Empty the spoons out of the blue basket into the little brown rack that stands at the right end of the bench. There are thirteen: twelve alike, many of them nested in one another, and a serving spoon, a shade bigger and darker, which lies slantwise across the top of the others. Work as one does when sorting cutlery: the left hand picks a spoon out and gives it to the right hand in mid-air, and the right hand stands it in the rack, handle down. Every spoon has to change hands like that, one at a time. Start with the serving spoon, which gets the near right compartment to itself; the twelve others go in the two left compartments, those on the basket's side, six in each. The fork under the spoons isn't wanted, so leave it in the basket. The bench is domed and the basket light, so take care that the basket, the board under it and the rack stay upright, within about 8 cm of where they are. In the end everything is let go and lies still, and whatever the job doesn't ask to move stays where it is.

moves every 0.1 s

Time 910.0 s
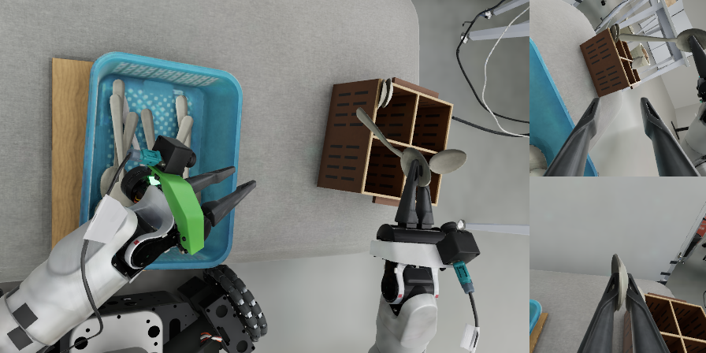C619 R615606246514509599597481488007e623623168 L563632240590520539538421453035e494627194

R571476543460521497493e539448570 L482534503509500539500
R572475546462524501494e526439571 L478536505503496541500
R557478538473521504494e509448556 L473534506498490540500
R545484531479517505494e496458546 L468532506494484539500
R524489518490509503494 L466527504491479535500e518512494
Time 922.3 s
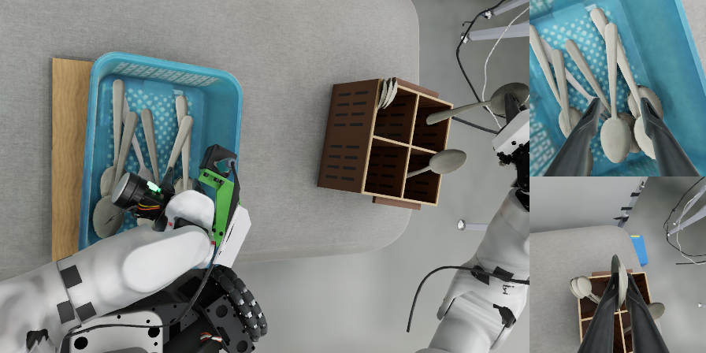C619 R644598265541560569591474469007e630599198 L554655240526586543590495456035e500621204

R501500500 L497508497498496511500
L499503498499499504500
Re503495498
Re503495498
hold
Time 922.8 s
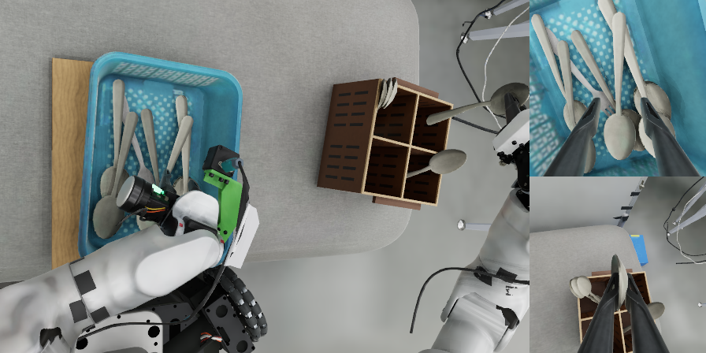C619 R644598265541560569591474468007e631598197 L553657239519588543591500458035e503623203

hold
hold
hold
hold
hold
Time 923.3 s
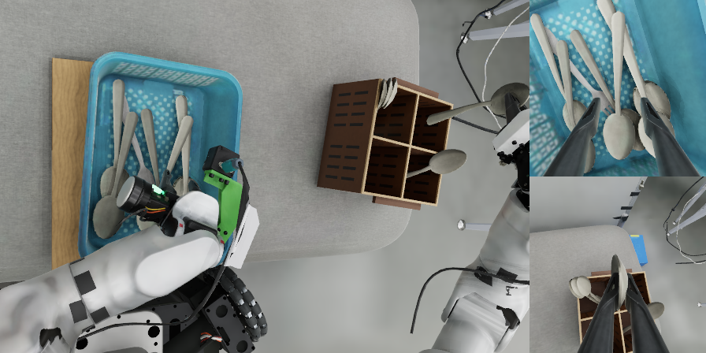C619 R644598265541560569591474468007e631598197 L553657239520588543591500458035e503623203

hold
R499502500 L499505500498500499481
R499505500500501499494 L499509500495500498481
R497520501498505496494 L497519500489500496490
R495532501497507494494 L496527500484500494500e508509490
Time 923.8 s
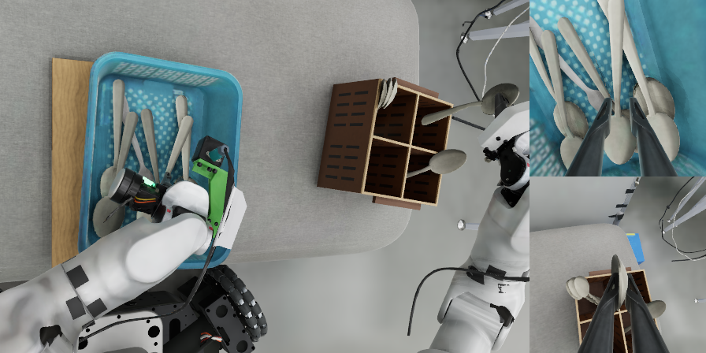C619 R644603265547559566588470464007e630600197 L552663239524592531590491458016e504624201

R493545501496508492494 L496524499489499496500e509509490
R492553501495510491494 L499517498494499498500
R492555501494510492494 L501511500
R493552502495509492494 L502508500
R494541502496507494494 L501505499
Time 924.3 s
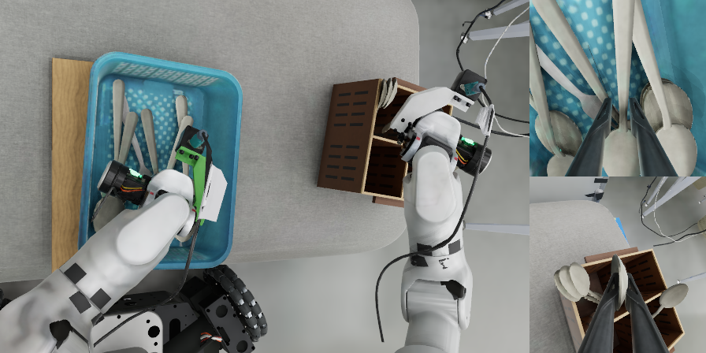C619 R640629266566554552575455452007e623610199 L552670239527593524590485459016e507626199

R496530501497504496494
R498519500499502497494e484515501 L500500500500500500484
R499514499e486515499 L500500500501500500484
R499510499 L500500500501500500494
R500504499 L500501500500500500494
